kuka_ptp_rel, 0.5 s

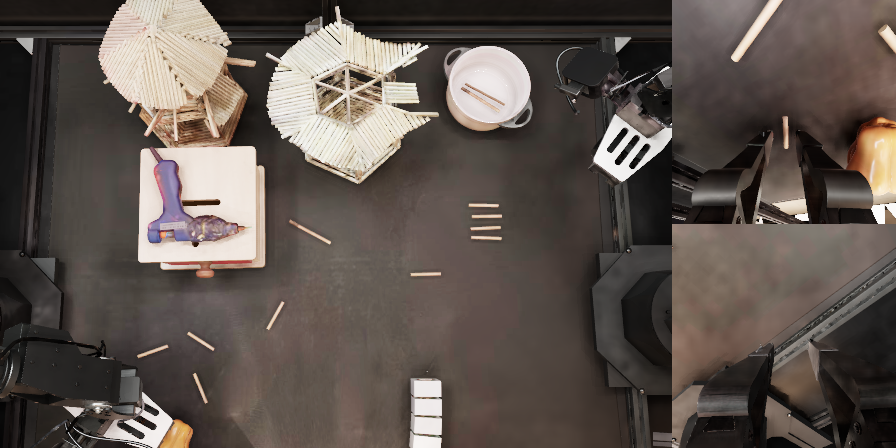R joints -64 -17 42 -1 65 -23, 215 -370 106, -2 -2 -100, 76 -65 -1, 25. L joints -16 -1 52 -24 48 121, -124 275 13, -30 17 -94, -48 -88 -1, 20. Camera -2 -3 871, 16 -1 -99, -1 -100 1

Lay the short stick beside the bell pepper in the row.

R: GRIP(26.1)
L: PTP_REL {A1 0.03, A2 0.08, A3 0.01, A4 -0.19, A5 0.04, A6 0.26}
L: GRIP(0.0)
